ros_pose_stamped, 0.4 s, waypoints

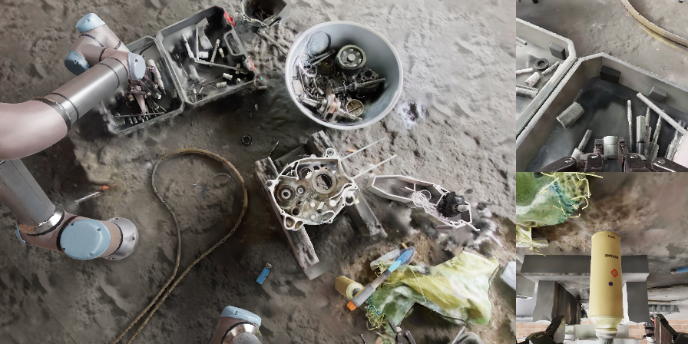R 427 -495 163, 31 85 -42, -94 34 0, 87. L 468 590 44, 6 -52 -85, -99 -11 0, 16. Camera 374 -68 1097, 14 15 -98, 71 -71 0
right_pose: {position: {x: 0.4273, y: -0.4955, z: 0.1634}, orientation: {x: -0.484, y: 0.690, z: 0.308, w: 0.441}}
right_gripper: {position: 0.0869}
left_pose: {position: {x: 0.4678, y: 0.5901, z: 0.0439}, orientation: {x: 0.719, y: -0.640, z: 0.202, w: 0.181}}
left_gripper: {position: 0.0160}

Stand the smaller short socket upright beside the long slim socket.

right_gripper: {position: 0.0873}
left_pose: {position: {x: 0.5039, y: 0.5190, z: 0.0974}, orientation: {x: 0.600, y: -0.782, z: 0.168, w: 0.012}}
left_gripper: {position: 0.0002}
